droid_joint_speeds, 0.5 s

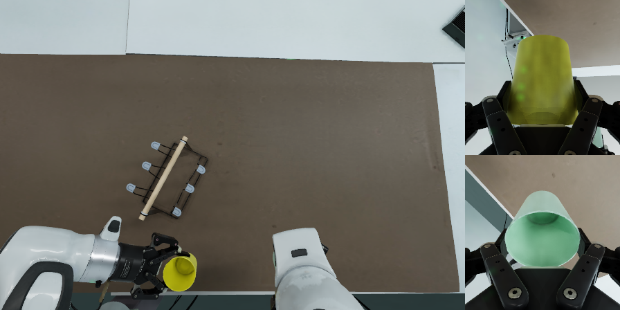R joints 24 -20 17 -115 1 87 -15, 301 -128 321, -8 -15 -99, 82 -57 2, 77. L joints -8 -33 -11 -155 -63 100 -58, 265 120 215, -28 -79 -55, 94 -33 -1, 71. Camera 457 13 865, 14 -2 -99, 0 -100 2

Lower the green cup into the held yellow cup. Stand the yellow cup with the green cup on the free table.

[0.07, 0.11, 0.10, 0.13, -0.01, -0.01, 0.00, 0.59, -0.18, -0.04, -0.36, -0.07, -0.55, 0.50, -0.22, 0.64]
